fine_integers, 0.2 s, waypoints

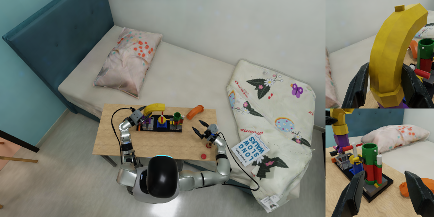R 332 -213 262, 66 75 -1, 75 -66 -1, 59. L 382 86 313, 71 -71 -1, -68 -68 -29, 44. Camera -105 -14 1226, 48 1 -87, 6 -100 2
33232,-21345,26153,-17325,-7720,-17106,5896,38223,8573,31259,17332,-10401,19406,4372

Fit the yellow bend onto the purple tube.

33222,-21327,26125,-17325,-7721,-17096,5986,38117,7862,31476,17136,-10636,19412,0
